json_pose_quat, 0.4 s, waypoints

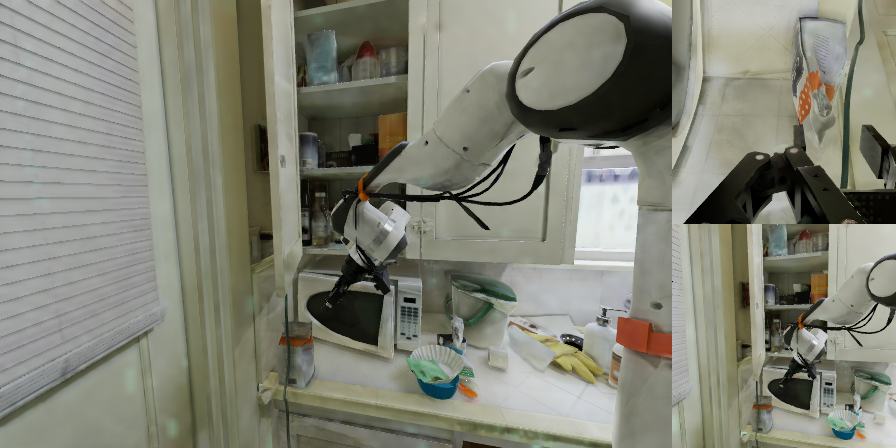R 610 42 239, 42 40 -82, -74 67 -5, 46. Camera 14 369 550, 85 -51 -11, -52 -86 -1
{"arm": {"position": [0.610, 0.042, 0.239], "rotation": [0.286, -0.394, 0.868, 0.100], "gripper": 0.046}}

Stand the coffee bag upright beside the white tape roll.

{"arm": {"position": [0.626, 0.061, 0.231], "rotation": [0.293, -0.400, 0.858, 0.136]}}
